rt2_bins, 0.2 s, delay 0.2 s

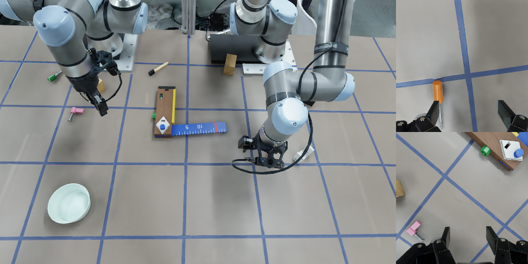R 420 -286 152, 0 0 -100, 76 65 0, 59. L 522 244 45, -17 2 -99, -13 -99 0, 87. Camera 891 -2 803, -51 5 -86, 1 100 5

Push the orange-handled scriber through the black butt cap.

0 128 128 128 128 128 128 82 128 127 128 128 128 128 1
